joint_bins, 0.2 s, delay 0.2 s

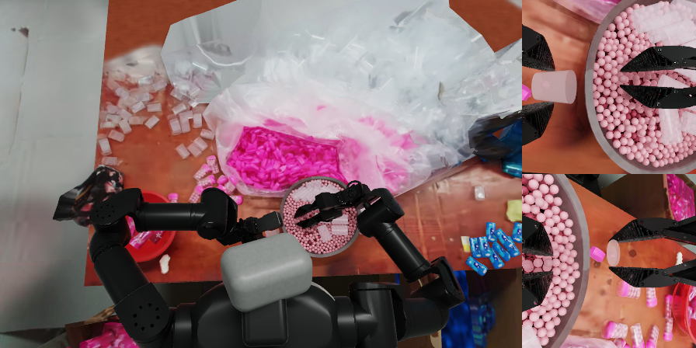R joints -3 -50 22 -115 -2 13 76, 296 -131 121, -16 69 -71, 98 22 -1, 17. L joints -70 39 -94 -129 89 56 30, 259 -32 122, 11 -46 -88, -97 -23 -1, 34. Camera 76 1 1373, 30 -1 -95, -4 -100 0

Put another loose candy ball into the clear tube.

128 128 128 128 128 128 128 8 128 128 128 128 128 128 128 0
